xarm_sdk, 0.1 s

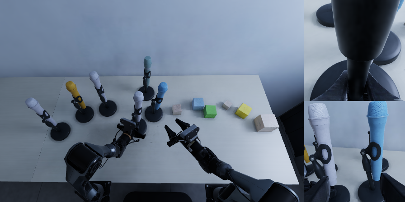R 289 -65 230, 78 62 -12, 59 -78 -23, 63. L 348 122 75, 80 -33 -51, -38 -92 0, 16. Camera 4 1 967, 48 4 -87, 2 -100 -3
right.set_servo_cartesian([288.8, -64.9, 229.9, -117.9, -75.1, -24.3])
right.set_gripper_position(533)
left.set_servo_cartesian([347.8, 122.3, 75.3, 179.6, -59.5, -22.1])
left.set_gripper_position(134)

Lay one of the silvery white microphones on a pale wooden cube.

right.set_servo_cartesian([296.0, -27.1, 234.3, -107.3, -75.6, -30.8])
right.set_gripper_position(531)
left.set_servo_cartesian([333.2, 110.5, 86.2, 178.7, -63.7, -21.9])
left.set_gripper_position(0)
